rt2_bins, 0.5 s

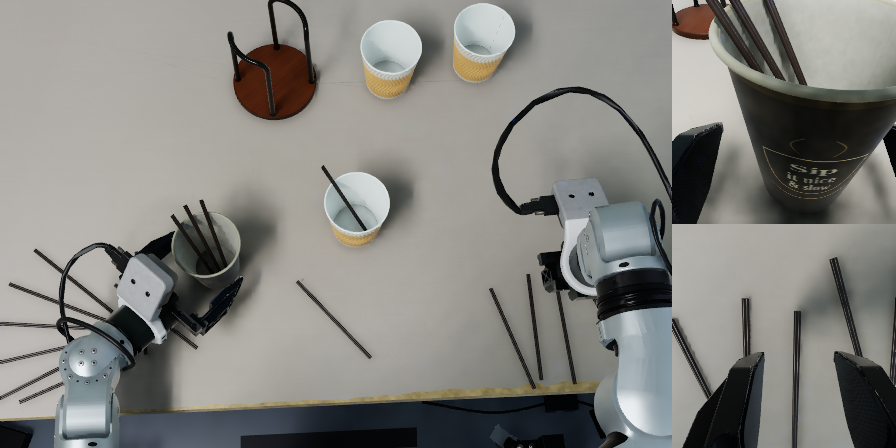R 307 -267 45, 10 0 -100, 11 -99 1, 33. L 327 128 40, 74 -62 -26, -64 -77 2, 82. Camera 65 -18 939, 32 0 -95, 1 -100 0

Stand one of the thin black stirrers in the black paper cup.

0 128 129 128 128 128 128 155 128 128 127 128 128 128 0
